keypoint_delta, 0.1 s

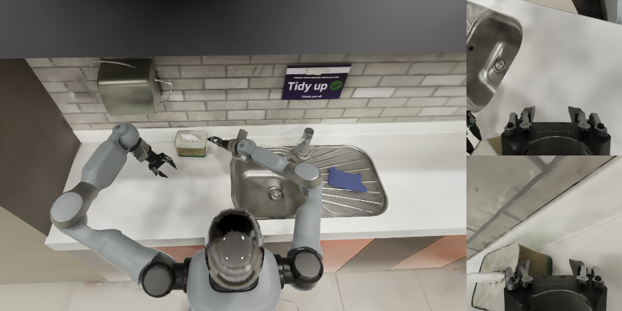R -101 1234 951, -60 56 57, 70 71 4, 70. L -278 1124 680, 49 87 -3, -75 39 -54, 57. Camera 1281, 1 82 57, 100 -1 0

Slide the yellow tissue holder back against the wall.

R491500499496497501502503501 L500500500503498502496502498
